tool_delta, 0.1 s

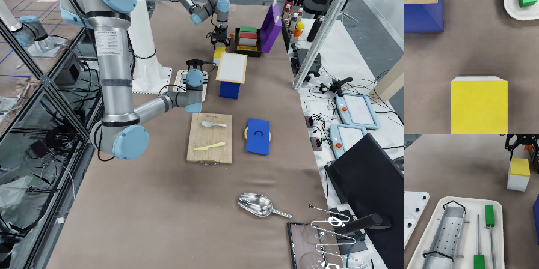R -33 818 928, -2 71 70, 100 1 2, 45. L 136 895 1369, 0 100 0, -98 0 21, 79. Camera 994, 1 82 57, 100 -1 0

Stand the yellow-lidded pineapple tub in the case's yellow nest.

R500500500500500500499 L499500508500500500508
